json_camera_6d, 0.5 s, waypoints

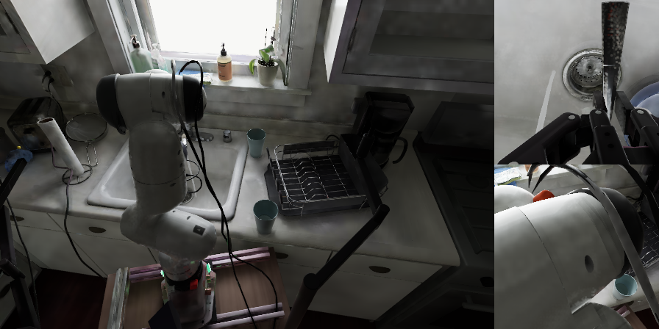R -330 76 1191, 0 60 80, -100 3 -2, 16. Camera 1094, 0 -70 -72
{"arm": {"position": [-0.330, 0.076, 1.191], "rotation": [0.033, 0.802, -0.596, -0.999, 0.028, -0.018], "gripper": 0.016}}

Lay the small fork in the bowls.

{"arm": {"position": [-0.444, 0.035, 1.310], "rotation": [-0.060, 0.785, -0.616, -0.998, -0.041, 0.045], "gripper": 0.000}}
